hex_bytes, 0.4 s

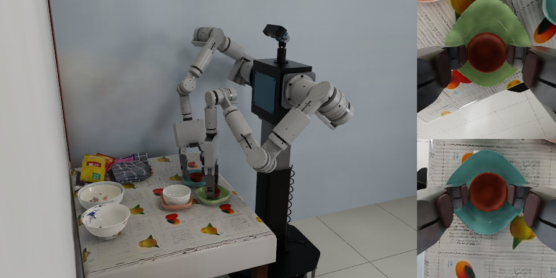R -59 846 1777, 15 93 -35, -93 1 -38, 85. L 19 847 1600, 2 100 -1, 21 1 98, 85. Camera 881, 0 34 94, 100 0 0

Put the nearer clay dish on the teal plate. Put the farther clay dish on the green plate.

9137F25907E27FA7EB0007FD7E55428077FD7FF020
